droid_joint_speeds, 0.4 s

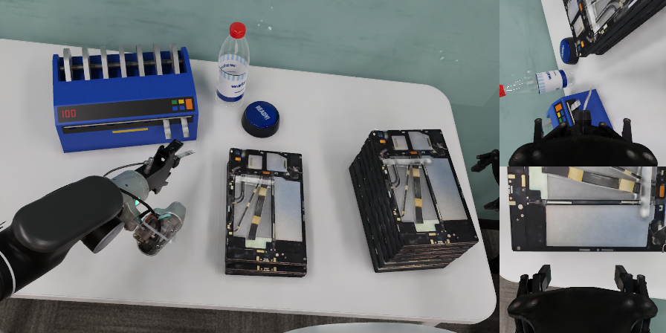R joints 121 68 -129 -88 24 9 73, 419 -365 179, 4 21 -98, 100 5 5, 70. L joints -62 68 95 -104 30 4 -4, 500 200 130, 70 -47 -53, -44 31 -85, 1. Camera -4 206 932, 52 -15 -84, -7 -99 13

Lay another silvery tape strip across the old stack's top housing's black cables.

[0.00, 0.00, 0.00, 0.00, 0.00, 0.00, 0.00, 0.00, -0.32, -0.47, 0.01, 0.89, 0.57, -1.55, 0.49, 1.00]
